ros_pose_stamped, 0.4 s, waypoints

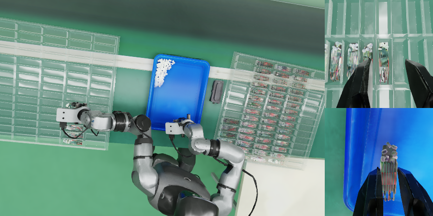R 203 40 44, -5 10 -99, 90 44 0, 19. L 97 478 97, -17 60 -78, 97 26 -1, 37. Camera 341 302 991, -12 -17 -98, 39 -91 11
right_pose: {position: {x: 0.2028, y: 0.0398, z: 0.0437}, orientation: {x: -0.529, y: -0.846, z: -0.031, w: 0.048}}
right_gripper: {position: 0.0190}
left_pose: {position: {x: 0.0965, y: 0.4784, z: 0.0969}, orientation: {x: -0.577, y: -0.747, z: -0.197, w: 0.267}}
left_gripper: {position: 0.0372}

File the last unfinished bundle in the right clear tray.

right_pose: {position: {x: 0.2010, y: 0.0393, z: 0.0671}, orientation: {x: -0.532, y: -0.845, z: -0.029, w: 0.054}}
right_gripper: {position: 0.0000}
left_pose: {position: {x: 0.0967, y: 0.4784, z: 0.0968}, orientation: {x: -0.577, y: -0.747, z: -0.196, w: 0.266}}
left_gripper: {position: 0.0379}
